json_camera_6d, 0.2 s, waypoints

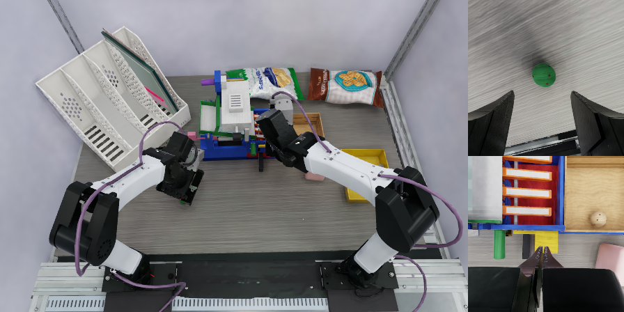R 123 -39 956, -1 -32 95, 100 -3 0, 0. L -163 127 983, 12 33 94, 92 32 -23, 64. Camera 964, -2 -49 -87
{"right": {"position": [0.123, -0.039, 0.956], "rotation": [-0.028, -0.947, -0.319, 1.000, -0.030, 0.000], "gripper": 0.000}, "left": {"position": [-0.163, 0.127, 0.983], "rotation": [0.371, -0.890, 0.264, 0.920, 0.315, -0.231], "gripper": 0.064}}

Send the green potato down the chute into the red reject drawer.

{"right": {"position": [0.126, -0.040, 0.955], "rotation": [-0.036, -0.947, -0.318, 0.999, -0.028, -0.031], "gripper": 0.000}, "left": {"position": [-0.156, 0.134, 1.008], "rotation": [0.382, -0.890, 0.248, 0.915, 0.327, -0.238], "gripper": 0.066}}
